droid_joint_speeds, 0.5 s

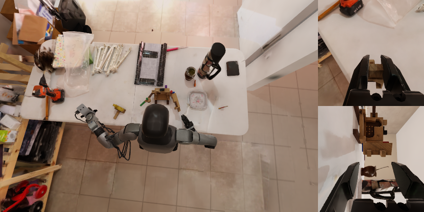R joints -8 -64 78 5 -41 17 -76, 149 -168 62, 79 61 3, -3 -1 100, 56. L joints 23 50 60 6 -60 47 8, 112 533 107, 46 65 -61, 77 -63 -8, 20. Camera -8 -13 1044, 21 3 -98, 12 -99 -1

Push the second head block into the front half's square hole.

[-0.18, 0.08, -0.04, -0.15, 0.01, 0.09, 0.31, 0.31, 0.00, 0.00, 0.00, 0.00, 0.00, 0.00, 0.00, 0.93]
